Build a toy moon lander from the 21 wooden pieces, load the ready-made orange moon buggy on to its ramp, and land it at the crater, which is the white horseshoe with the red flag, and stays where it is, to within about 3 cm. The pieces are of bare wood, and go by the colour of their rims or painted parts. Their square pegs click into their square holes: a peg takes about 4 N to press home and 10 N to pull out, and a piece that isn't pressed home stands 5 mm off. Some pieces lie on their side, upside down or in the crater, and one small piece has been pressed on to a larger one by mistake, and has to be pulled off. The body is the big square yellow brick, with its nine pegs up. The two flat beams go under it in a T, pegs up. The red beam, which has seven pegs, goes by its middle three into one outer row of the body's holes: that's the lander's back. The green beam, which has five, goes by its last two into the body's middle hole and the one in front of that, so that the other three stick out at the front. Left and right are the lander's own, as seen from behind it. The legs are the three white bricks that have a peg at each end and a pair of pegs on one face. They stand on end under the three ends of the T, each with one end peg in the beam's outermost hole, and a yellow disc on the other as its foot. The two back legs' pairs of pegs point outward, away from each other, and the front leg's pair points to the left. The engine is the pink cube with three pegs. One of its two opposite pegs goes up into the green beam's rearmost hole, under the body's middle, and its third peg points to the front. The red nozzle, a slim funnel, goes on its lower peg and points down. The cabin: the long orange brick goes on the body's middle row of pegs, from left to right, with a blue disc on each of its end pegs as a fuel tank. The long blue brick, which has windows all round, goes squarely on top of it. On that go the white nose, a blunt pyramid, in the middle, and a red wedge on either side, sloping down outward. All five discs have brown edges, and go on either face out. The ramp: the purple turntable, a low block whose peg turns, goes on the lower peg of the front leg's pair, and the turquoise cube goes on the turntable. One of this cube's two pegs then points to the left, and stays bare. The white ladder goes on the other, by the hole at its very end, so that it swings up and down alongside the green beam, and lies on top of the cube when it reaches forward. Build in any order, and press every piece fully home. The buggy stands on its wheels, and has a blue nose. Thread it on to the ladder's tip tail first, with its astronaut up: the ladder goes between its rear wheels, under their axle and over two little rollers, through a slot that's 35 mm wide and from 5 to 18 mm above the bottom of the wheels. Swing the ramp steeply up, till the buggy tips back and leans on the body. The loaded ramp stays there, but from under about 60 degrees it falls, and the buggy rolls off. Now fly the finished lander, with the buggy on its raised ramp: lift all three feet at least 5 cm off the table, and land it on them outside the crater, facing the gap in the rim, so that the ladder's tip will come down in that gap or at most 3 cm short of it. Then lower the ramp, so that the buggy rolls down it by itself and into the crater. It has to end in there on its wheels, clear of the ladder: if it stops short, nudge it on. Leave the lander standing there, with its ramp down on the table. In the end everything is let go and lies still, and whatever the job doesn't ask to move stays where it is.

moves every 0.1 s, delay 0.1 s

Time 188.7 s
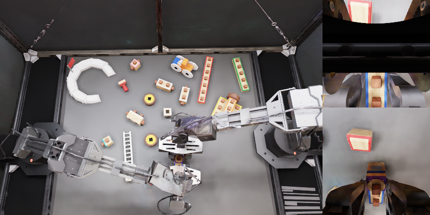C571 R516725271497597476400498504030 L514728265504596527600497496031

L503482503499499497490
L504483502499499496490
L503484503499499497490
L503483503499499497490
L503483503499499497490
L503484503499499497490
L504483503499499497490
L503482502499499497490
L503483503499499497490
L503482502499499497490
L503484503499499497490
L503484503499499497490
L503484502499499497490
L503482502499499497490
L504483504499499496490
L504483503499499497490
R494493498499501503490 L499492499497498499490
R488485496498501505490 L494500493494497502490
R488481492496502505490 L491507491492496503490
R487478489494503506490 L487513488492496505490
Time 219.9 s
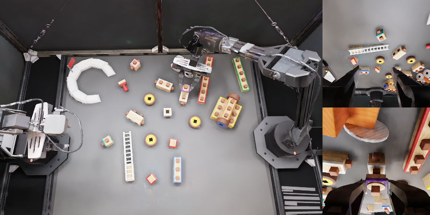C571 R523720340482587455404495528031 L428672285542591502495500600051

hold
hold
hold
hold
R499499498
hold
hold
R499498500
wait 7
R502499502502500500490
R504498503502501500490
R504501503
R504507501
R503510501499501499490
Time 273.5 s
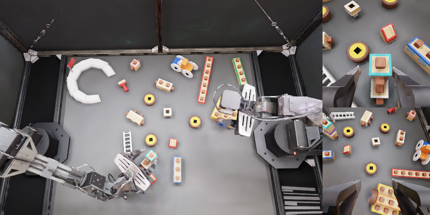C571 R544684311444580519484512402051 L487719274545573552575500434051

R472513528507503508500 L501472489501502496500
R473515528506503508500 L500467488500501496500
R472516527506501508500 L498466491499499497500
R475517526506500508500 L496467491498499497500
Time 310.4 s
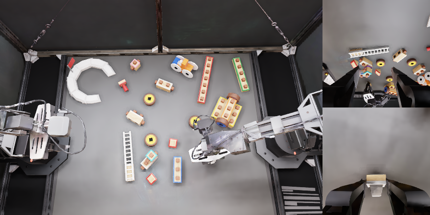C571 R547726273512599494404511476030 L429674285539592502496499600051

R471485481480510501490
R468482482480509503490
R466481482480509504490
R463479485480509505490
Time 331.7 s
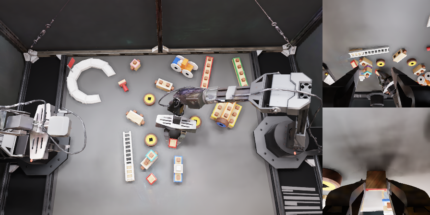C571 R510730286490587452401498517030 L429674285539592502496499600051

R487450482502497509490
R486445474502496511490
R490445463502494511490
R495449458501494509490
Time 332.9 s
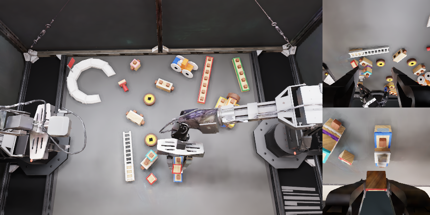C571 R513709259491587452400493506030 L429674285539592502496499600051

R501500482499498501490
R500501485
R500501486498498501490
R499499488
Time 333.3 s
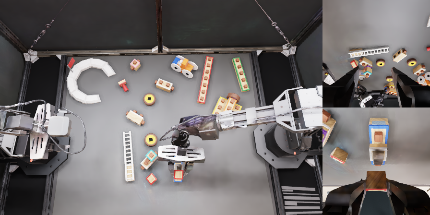C571 R514712256493587452400495505030 L429674285539592502496499600051

R499499488
R500500487
R499499488499498502490
R499497489499498502490
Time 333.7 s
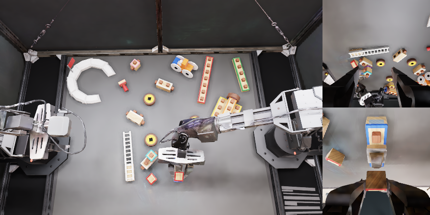C571 R515714254495587451400497505030 L429674285539592502496499600051

R498493491499498503490
R497492492499498503490
R497492493499498503490
R499492492499498503490
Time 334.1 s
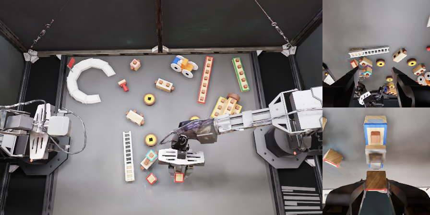C571 R515715253495587451400497505030 L429674285539592502496499600051

R497490492499498504490
R497490492499498503490
R498490492498498503490
R497491493499498503490
R497490493499499504490
R498491493499498503490
R497491493499498503490
R497490493499498504490
R495491493499498504490
R492490494500498505490
R492491496500498505490
R491492497500499505490
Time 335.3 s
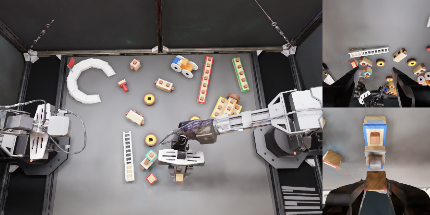C571 R515716254496587452400498504030 L429674285539592502496499600051

R493492497500499504490
R493491496499499504490
R493489496499499505490
R493489495499498504490
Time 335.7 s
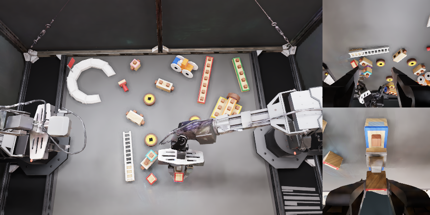C571 R515717254495588452400497504030 L429674285539592502496499600051

R494489495499499504490
R493489496499499504490
R494489496499499504490
R493488496499499504490
R494489495499499504490
R494489495499499504490
R494489495499499504490
R494489496499499504490
R493488495499499504490
R495490494499498504490
R495490495499499504490
R494489495499499504490
R494489495499499504490
R495490495499499504490
R494489496499499504490
R495489496499499504490
R495489495499499504490
R497491494499499503490
R499493494498499502490
R499493493498499502490
R499495494498499502490
R498493495498499503490
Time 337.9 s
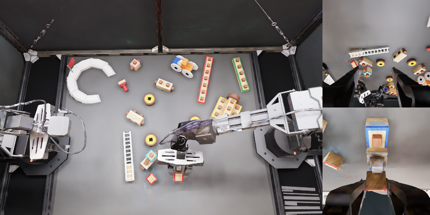C571 R515717254496588452400497505030 L429674285539592502496499600051

R498493494499499503490
R497492495499499503490
R497492495499499503490
R498492495499499503490
R498492495499499503490
R497492496499499503490
R497491495499499503490
R497491495499499503490
R497492495499499503490
R497491495499499503490
R497492495499499503490
R497491495499498503490
R497491495499499503490
R497492495499499503490
R497491495499499503490
R497490495499499503490
R497491495499499504490
R496492495499499504490
R496493497499499504490
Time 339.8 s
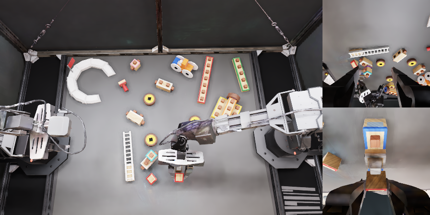C571 R515717254496588452400498505030 L429674285539592502496499600051

R496495496499499504490
R497498496499499503490
R497500495499499503490
R496499496498499503490
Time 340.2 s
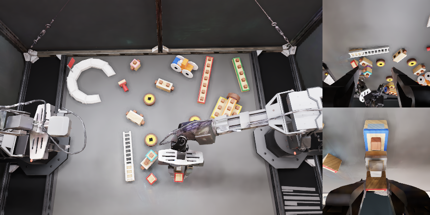C571 R515719254495588452400497504030 L429674285539592502496499600051

R497497496498499503490
R497495496
R496493496499499503490
R497492495499499503490
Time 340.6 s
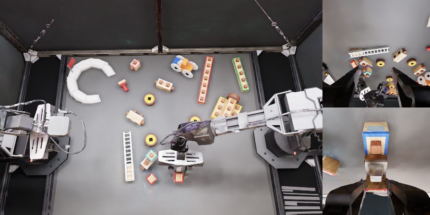C571 R515721253496587451400497504030 L429674285539592502496499600051

R497493496
R496492496499499503490
R496492497499499503490
R496492497499499503490
R496492496499499503490
R496491496499500503490
R496491497499500503490
R496491497499499503490
R496492496499499503490
R496493497499499503490
R496494496499499503490
R496495496499499503490
R496498496499499503490
R497498498500498503490
R499500500501498502490
R499498500502498503490
R500500501503497502490
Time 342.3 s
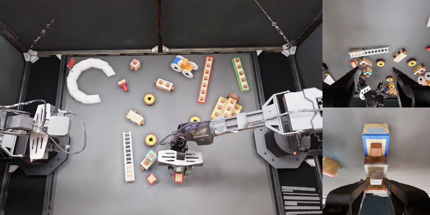C571 R515722253496587452400497503030 L429674285539592502496499600051

R502501501503496502490
R501500500502497502490
R501501501502497502490
R501500500502497502490
R501500500502497502490
R501500501502497502490
R501500500502497502490
R501500500502497502490
R501501501502497501490
R501500501502497502490
R501501501502497502490
R501500501502497502490
R500500501502497502490 L507500500503505501500
R501500501502498502490 L514499501507510501500
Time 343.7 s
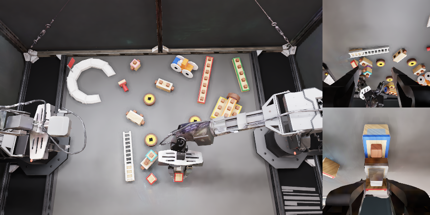C571 R515722254496588453400497503030 L429674285539592502496499600051

R500500499502497502522 L520500500510515502500
R500500500502498502522 L522499499511517501500
R501499500501498501518 L523500499511518502500
R498493497 L523502499511518502500
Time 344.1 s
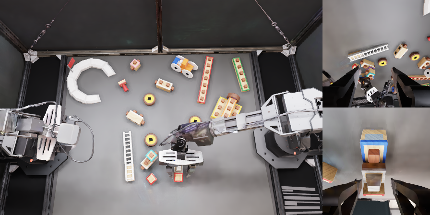C571 R516724255497589455400498501049 L434675286536593506513488599051

R494478499498499505500 L522502499511517502500
R489463501497500507500 L521501497510517501500
R487460501497501508500 L517499497508513500500
R490453507498499509500 L517500496508514501500
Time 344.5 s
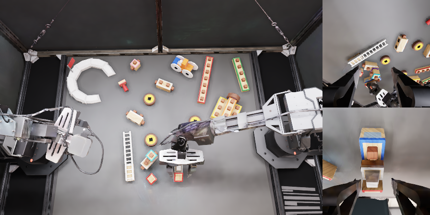C571 R516721256497589454400497501050 L441677285534593511532478592051

R497451511500496509500 L520500496509516501500
R506452512502492510500 L522503495511519502500
R512457510503489511500 L523503493511519502500
R515459505504485514500 L523504492511519502500
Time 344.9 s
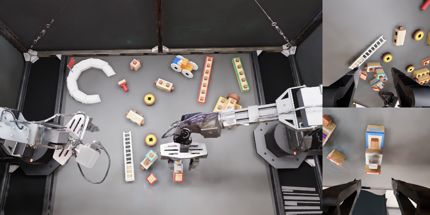C571 R517710260495589455400492495050 L447679284533593515550470581051

R519463502505483514500 L524503491510519501500
R520466502506482514500 L523504491510519501500
R519468503507483515500 L523504490510519501500
R522470502507482515500 L522504489510519501500
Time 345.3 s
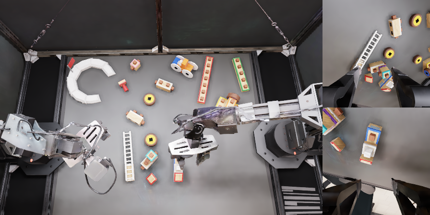C571 R524701264491591459405480477050 L454682282532593519568463563051

R522470501507482515500 L521505488510519502500
R523471502507482514500 L522504487510519502500
R523473503507482513500 L522505487510519502500
R524475503508481513500 L521505485510520502500
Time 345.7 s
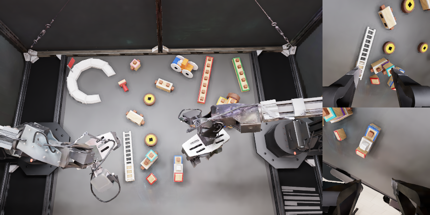C571 R532694267486593465415470456050 L461687279532592523582461541051

R524476504508481513500 L520505485509520501500
R524478505509481513500 L520506484509520501500
R524478505509481513500 L520506483509519501500
R523480505509481513500 L519507483509519502500
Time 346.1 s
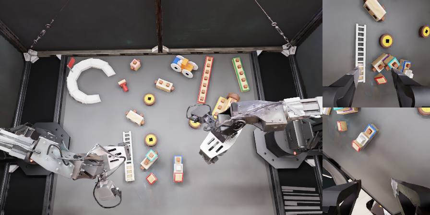C571 R540688272481594471431466436050 L467691275533591526591462516051

R523481506509482513500 L518507482509519502500
R524484506509482512500 L518507481509519502500
R524484507510482511500 L517507481509520502500
R525486509510482510500 L517507481509520502500
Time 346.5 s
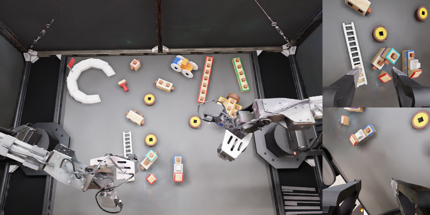C571 R548683276474594477450467420050 L473696270534589529594467491051

R524486508510482510500 L516508480509519502500
R524488509511482510500 L515509479509519502500
R524490509511482510500 L515509478508520502500
R524491510512482510500 L514509478508520502500
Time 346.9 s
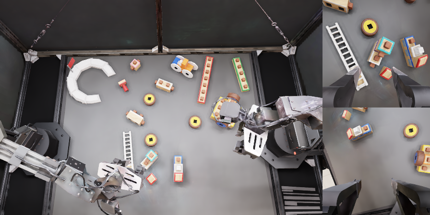C571 R555680281469594483467473409050 L477702265535588531591474469051

R523492510512482509500 L513509478508520502500
R521492511512483509500 L513510477508519502500
R521494512512483508500 L512511477509519502500
R518495509511485507500 L510510477508518502500
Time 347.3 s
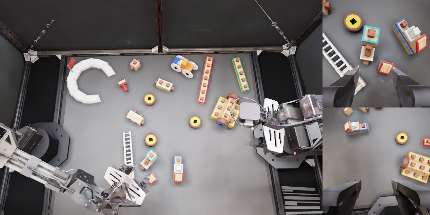C571 R564678288461592491491486401050 L482709258538587532581485444051

R514496507509489506500 L508509480507517501500
R510497504507491504500 L508505483505514500500
R505498501503494503500 L508502489503509500500
R500497498501495502500 L507501493501506499500
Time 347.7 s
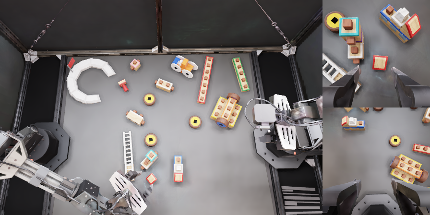C571 R569677292456590496502497400050 L484715253540586532570494429051

R499498497500497501500 L507500497501504499500
R498498497 L506500498500503499500
R498497497 L506499498501503499500
R498497497 L507499499500503498500
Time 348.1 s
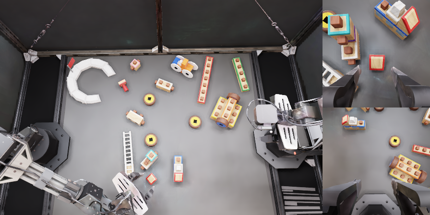C571 R570677292456590496504498400050 L485718252540586532567496426051

R497498497 L507499500
R497497497 L505496500
R497498496 L504494502
R497498497 L503493501
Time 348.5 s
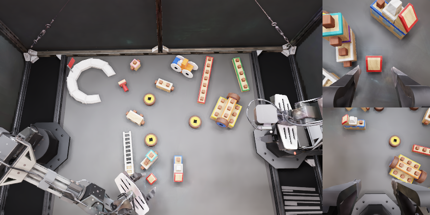C571 R570677292456590496504498400050 L486720251541586531565496424051

R497497497 L503492500
R497497497 L502491502
R498498497 L502492502
R497498497 L503491500
R497498497 L503492501
R498498497 L502491501
R497497497 L502492501
R498497497 L502491502
R497498497 L502492501
R498498497 L502491501
R497498497 L503491500
R498497497 L502492502
R497497497 L503491501
R498497497 L502491501
R497497497 L502498504500500499500
R497497497 L502504506501500500500
R497498497 L502503507
R497498497 L502504507
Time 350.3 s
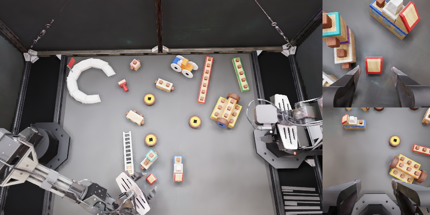C571 R570677292456590496504498400050 L487722252541586532565497424051

R497498497 L502503507
R497498497 L502503507
R498497497 L501500506
R497498497 L501500505
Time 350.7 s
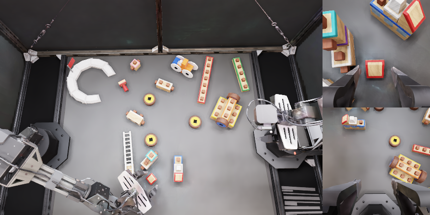C571 R570677292456590496504498400050 L488725253540586532564498424051

R498498497 L501500505
R497497496 L501503507500499500500
R497497497 L502501506
R498498497 L501498505
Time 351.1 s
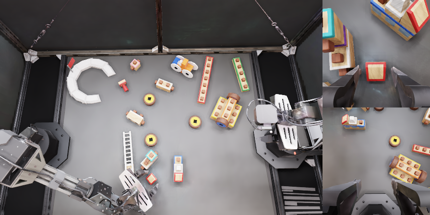C571 R570677292456590496504498400050 L488728254540586532565498424051

R497498497 L501495503
R497497497 L501493503
R497498497 L500494502
R498498497 L500493502
R497497497 L501493502
R497497497 L501493502
R497497497 L500494502
R497497497 L501492502
R497497497 L500493501
R497497497 L501493502
R497497497 L501493502
R497497497 L500492502
R497496497 L500494502
R496496497 L500493503
R497498497 L500494503
R497497497 L501493502
R498497497 L500493502500499499460
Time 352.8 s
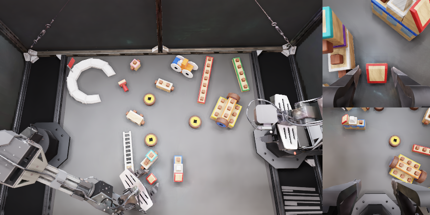C571 R570677292456590496504498400050 L488729255540586532565499424051

R497498496 L501493502500498499460
R498498497 L500494502500499499462
R498498497 L500493502500499499470
R497498497 L501492501499499498470
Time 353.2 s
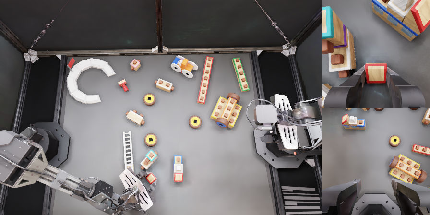C571 R570677292456590496504498400050 L488729255539586532565499424030

R497497497 L501493501499500498470
R497497497 L501492502
R497497497 L501492502
R497497497 L500492503
R497498497 L500492502
